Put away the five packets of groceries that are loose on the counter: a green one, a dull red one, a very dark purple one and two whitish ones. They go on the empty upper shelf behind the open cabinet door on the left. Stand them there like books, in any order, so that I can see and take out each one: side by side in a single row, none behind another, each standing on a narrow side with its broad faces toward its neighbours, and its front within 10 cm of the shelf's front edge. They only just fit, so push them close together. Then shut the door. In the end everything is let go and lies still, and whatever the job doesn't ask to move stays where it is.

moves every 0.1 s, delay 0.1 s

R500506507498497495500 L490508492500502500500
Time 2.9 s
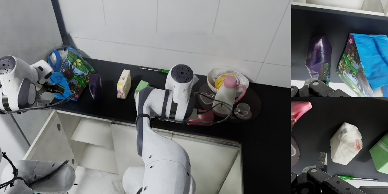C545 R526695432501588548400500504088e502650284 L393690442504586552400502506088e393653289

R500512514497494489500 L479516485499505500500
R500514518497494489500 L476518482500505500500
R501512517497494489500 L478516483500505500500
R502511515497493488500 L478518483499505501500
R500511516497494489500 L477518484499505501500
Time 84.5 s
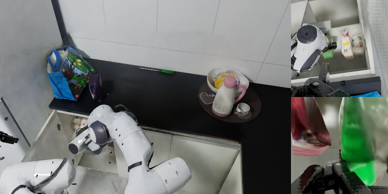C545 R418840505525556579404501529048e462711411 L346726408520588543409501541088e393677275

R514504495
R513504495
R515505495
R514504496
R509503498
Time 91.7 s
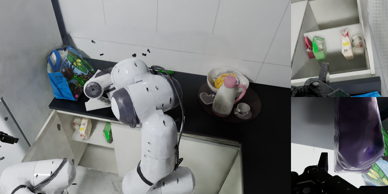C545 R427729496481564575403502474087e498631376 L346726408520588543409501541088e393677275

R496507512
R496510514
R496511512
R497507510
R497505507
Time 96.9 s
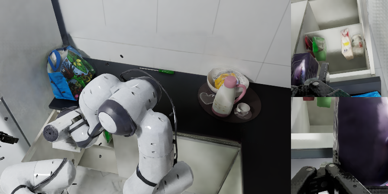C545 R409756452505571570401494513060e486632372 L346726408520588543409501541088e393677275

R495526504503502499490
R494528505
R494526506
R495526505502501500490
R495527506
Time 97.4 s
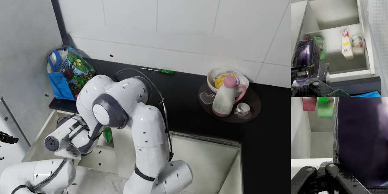C545 R408773452508570571401496515060e479640384 L346726408520588543409501541088e393677275

R492526507503501499490
R494525507
R495527509502502500490
R493527510
R494525510502501500490
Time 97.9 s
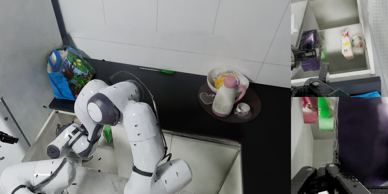C545 R407787454511569572402497517059e472650392 L346726408520588543409501541088e393677275

R493526511502500500490
R494525513503501499490
R493525512
R493527513
R493525515502500500490
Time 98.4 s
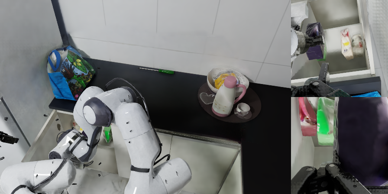C545 R406806458514567573402499519059e465666400 L346726408520588543409501541088e393677275

R494523517503501499490
R493525516
R491524517
R494522518502500500490
R495519517
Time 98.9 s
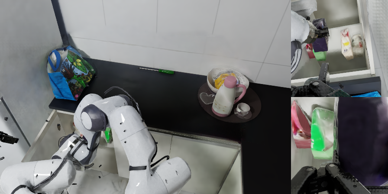C545 R404819464516565574402501520059e460679404 L346726408520588543409501541088e393677275

R493514513502500500490
R493510511
R494508510
R495505509502500500490
R495503508
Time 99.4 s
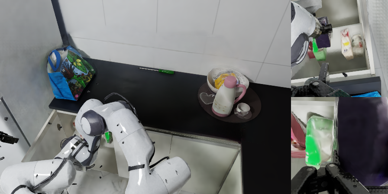C545 R404830469517564575402502520059e458689406 L346726408520588543409501541088e393677275

R495502507
R496500506
R496500507
R496501506
R496502507
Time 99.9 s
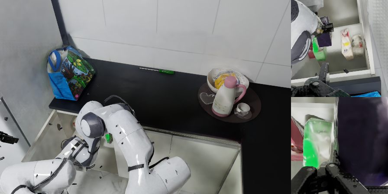C545 R403833471517564575402502521059e457693406 L346726408520588543409501541088e393677275

R496499506
R496496505
R496494503
R496495503
R497496502
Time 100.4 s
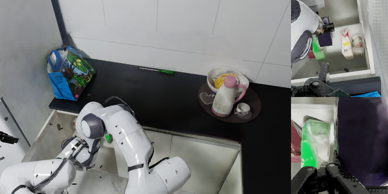C545 R403834472517563575402502520059e457695407 L346726408520588543409501541088e393677275

R499498500
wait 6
R501497514499501500490
R501495526498501501490
R504497535
R506503532
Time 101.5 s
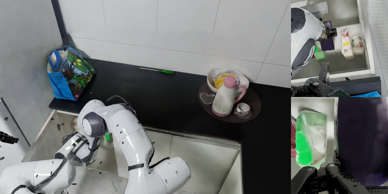C545 R403831479517564575402501521059e459695408 L346726408520588543409501541088e393677275

R507505530
R504504530
R505502532
R506503530
R503503519
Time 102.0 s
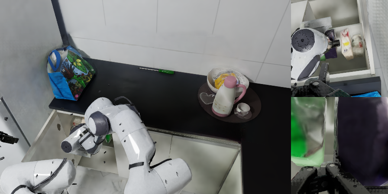C545 R407831494517564575402501522059e464699412 L346726408520588543409501541088e393677275

R501502515
R501502514
R502502517
R503504514
R501502508
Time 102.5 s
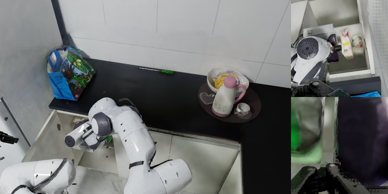C545 R409832504517564575402501521059e466704414 L346726408520588543409501541088e393677275

R499503505
R500506504
R500507506
R500507506
R500505505
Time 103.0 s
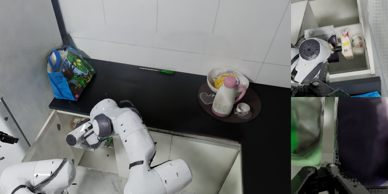C545 R410834506517564575402501521059e467707414 L346726408520588543409501541088e393677275

R500505503
R499506501
R499505500
R499505499
R500505498
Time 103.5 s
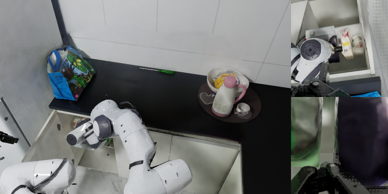C545 R410834508517564575402501521059e467708414 L346726408520588543409501541088e393677275

R500505498
R500505498
R500504498
R500504499
R500503500
R500502500
hold
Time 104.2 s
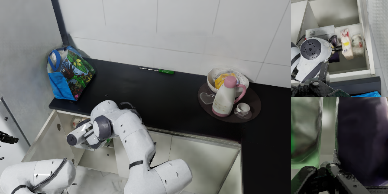C545 R410835507517564575402501521058e467709414 L346726408520588543409501541088e393677275

hold
R500501499500500500518
R500501499500500500518
R500500498500500500518
R500497498500500499512
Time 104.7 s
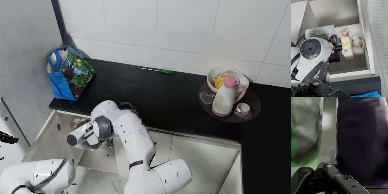C545 R410836507517565574402501521069e466709414 L346726408520588543409501541088e393677275

R496487487
R494483473
R496486478
R498482476
R499480469
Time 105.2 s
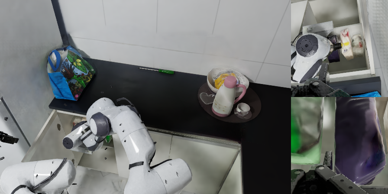C545 R408831499517565574402501521077e465699412 L346726408520588543409501541088e393677275

R505464459498501500500
R511453462497501499500
R521451467495501499500
R524453468494500499500
R523452469494500499500
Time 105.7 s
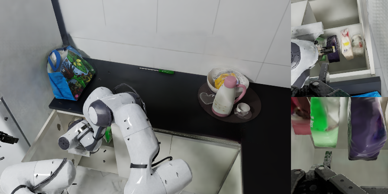C545 R412813481518569570403503522077e468676408 L346726408520588543409501541088e393677275

R523450470494500499500
R525450472495501499500
R527451473495501499500e523449467
R528451476495500499500e523452463
R528449478495500499500
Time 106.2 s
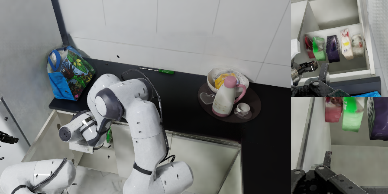C545 R422791469519575564403505523077e479652398 L346726408520588543409501541088e393677275

R531450480495501499500
R531451480495501499500
R532451482495500499500
R533452482495500499500
R536455485495500500500
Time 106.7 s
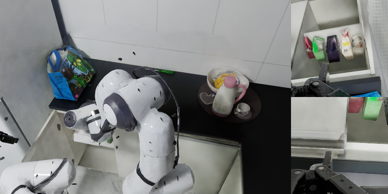C545 R438763459520580556403508524077e492631372 L346726408520588543409501541088e393677275

R538458486496499500500
R540466490497498501500
R541472493497498502500
R536485497498497503500
R528492501499497503500
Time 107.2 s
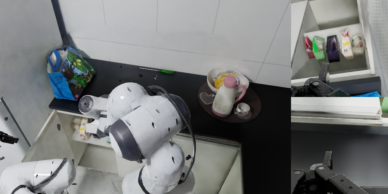C545 R455745455517583552403506522077e500624345 L346726408520588543409501541088e393677275

R521498500499497502500
R518497501
R515496500500498501500
R509499497
R508500498
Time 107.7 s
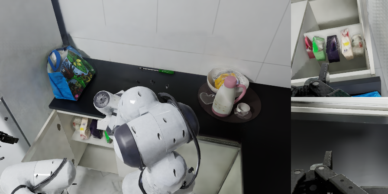C545 R466741456511584552402502518077e504624338 L346726408520588543409501541088e393677275

R508499499
R509499499500499500500
R509499498
R509499498500499501500
R508499499
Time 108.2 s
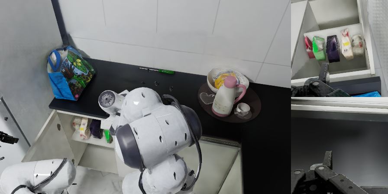C545 R469741456510585553401501517077e505624337 L346726408520588543409501541088e393677275

R505501498
R503501498
R501501498
R501501498
R502501498
R502501498
R501500498
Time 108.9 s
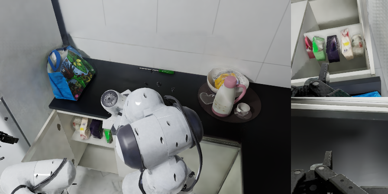C545 R471740456509585553401500517077e505624336 L346726408520588543409501541088e393677275

hold
hold
hold
hold
R500500500500499500511 L494513503503503499460
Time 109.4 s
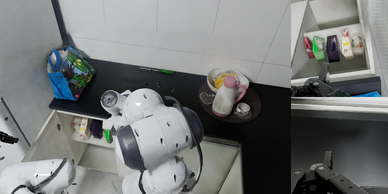C545 R471740456509585553401500517077e505624336 L346726408520588543409501541088e392677275

R500500500500499500511 L488526506506507499460
R500500500500500500510 L486531507507508498460
L486529508506507498460
L484529506506507498460
L485529506506507498460
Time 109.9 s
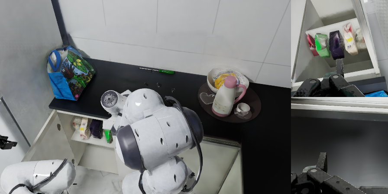C545 R471740456509585553401500516088e505624336 L341738410527583548414499551053e385679275

L486529507506507498460
L485530507506507499461
L486529507506507498471e474520503
L486529506506507498480e474523503
L486530507507507498489
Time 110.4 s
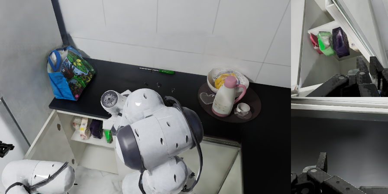C545 R471740456509585553401500516088e505624336 L334753413537576553421496561006e373685277

L487530505506507498500
L489529507506506499500
L490530507505506499500
L492530507504505499500
L495532508503503499500e481510510
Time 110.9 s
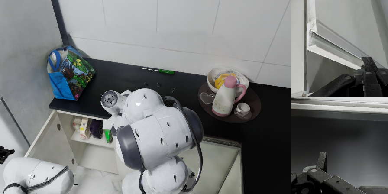C545 R471740456509585553401500516088e505624336 L329769416545570556428491569000e362695280

L498533508e482504510
L500531507501501500500
L509525505500501499500
L519521503500500498500
L528512500499500497500
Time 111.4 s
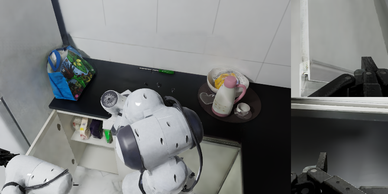C545 R471740456509585553401501516088e505624336 L331783419548568555430492571000e355699284

L532503498499500496500e506491497
L533498498498501494500e505489498
L536499500498501493500
L528500502499501494500
L528501504499500494500
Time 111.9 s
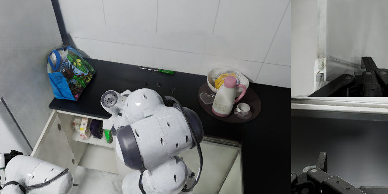C545 R471740456509585553401501516088e505624336 L346785418555565553431500572000e356698283

Re505500503 L531500505498500492500
Re505500503 L533499507498501492500
L532499509499502492500
L531500511498501492500
L530500512498501492500
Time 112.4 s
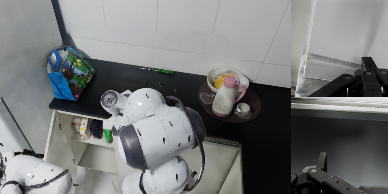C545 R471740456509584553401501516088e507624336 L364785421565558549433512573000e354699285

L529500514498501492500
L530500515498501491500
L528500515499501492500
L528499517499501493500e480507517
L528499519498500492500e478506521
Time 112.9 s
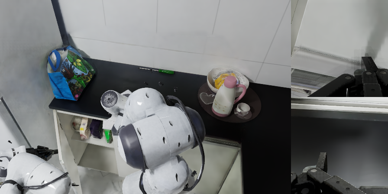C545 R471740456509585553401500516088e507624336 L379785427574550546437525574000e347704290

L527500519498501493500
L527501520500501496500
L526501521501500498500
L525501518502499498500
L526500520503499500500e481503526
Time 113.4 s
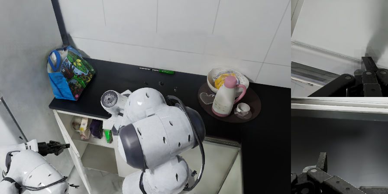C545 R471740456509585553401501516088e507624336 L393785437578543544441531574000e337708301

L525501522504499502500e477499532
L525501521503500504500
L524501524503500503500
L522501526504499503500
L520502524504499502500
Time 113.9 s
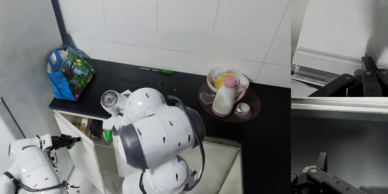C545 R471740456509585553401500516088e507624336 L406784448576543548439524576000e327709317

L520502527504500503500
L518501530504500503500e484497555
L516501526503499502500e488495550
L514501525502499502500
L509501522502499503500
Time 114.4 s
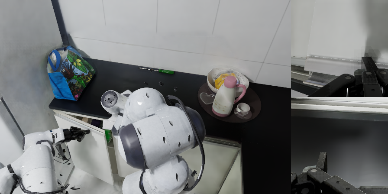C545 R471740456509585553401500516088e507624336 L416785461574543551438516577000e320711339

L506500516
L506500514501500501500
L504500513502500501500
L503500513
L504500509
